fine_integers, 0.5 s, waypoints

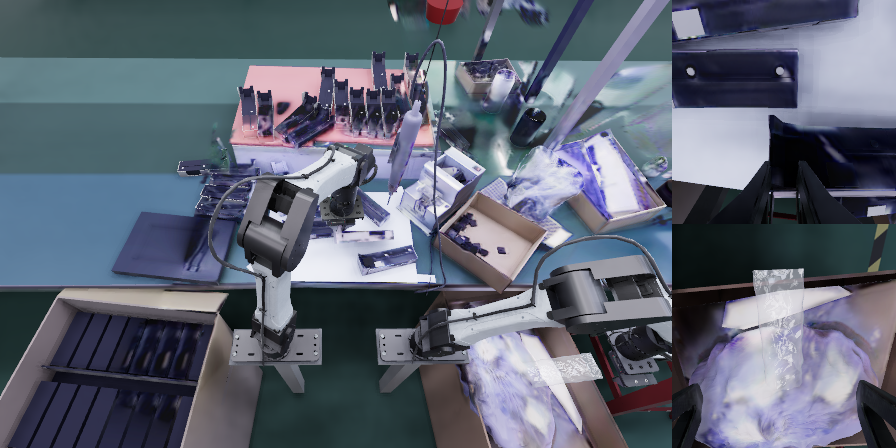R -24 -604 10, 1 -12 -99, -100 -8 0, 97. L 282 24 89, 0 6 -100, 12 -99 -6, 18. Camera -197 44 843, 54 -2 -84, -1 -100 1
-2420,-60354,968,22443,-20716,1373,9726,28249,2362,8900,-30716,-1821,-79,1759

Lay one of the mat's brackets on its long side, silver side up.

-2420,-60351,960,22444,-20717,1371,9786,30680,-1627,8319,-31076,-18,4123,436
